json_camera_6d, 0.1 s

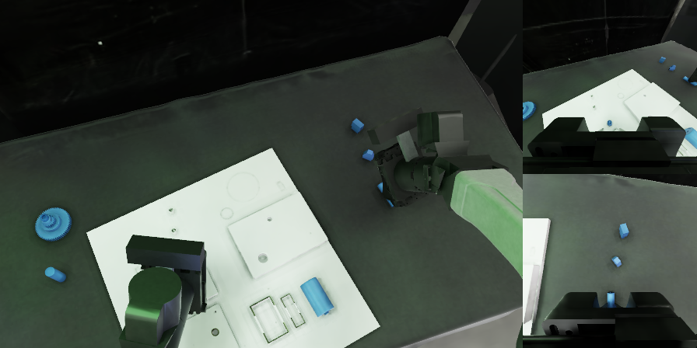R 243 38 818, -24 -2 97, 89 -42 21, 11. L -114 151 691, 9 -51 85, 99 9 -5, 29. Camera 772, 1 -43 -90
{"right": {"position": [0.243, 0.038, 0.818], "rotation": [-0.398, -0.909, -0.120, 0.885, -0.415, 0.210], "gripper": 0.011}, "left": {"position": [-0.114, 0.151, 0.691], "rotation": [0.057, -0.854, -0.517, 0.994, 0.095, -0.048], "gripper": 0.029}}

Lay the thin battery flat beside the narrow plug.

{"right": {"position": [0.242, 0.035, 0.822], "rotation": [-0.411, -0.902, -0.135, 0.877, -0.432, 0.211], "gripper": 0.007}, "left": {"position": [-0.115, 0.159, 0.703], "rotation": [0.019, -0.881, -0.472, 0.999, 0.031, -0.018], "gripper": 0.030}}
